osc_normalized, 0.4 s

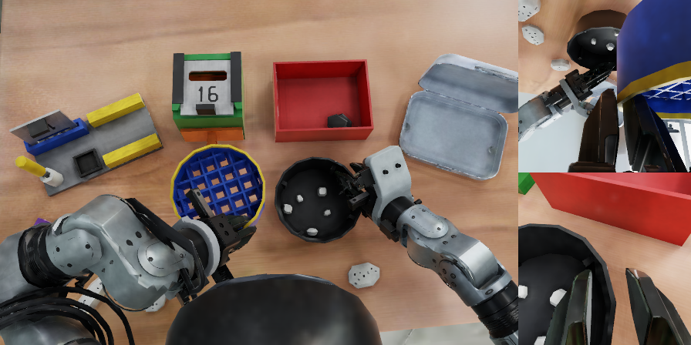R 277 -129 29, 69 43 -58, 41 -89 -17, 23. L 186 28 149, 33 -54 -77, 86 52 0, 6. Camera 113 16 689, 25 -1 -97, -4 -100 0

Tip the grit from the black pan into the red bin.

[0.003, 0.013, 0.002, 0.015, 0.000, 0.002, 1.00, 0.000, 0.000, 0.000, 0.000, 0.000, 0.000, 1.00]
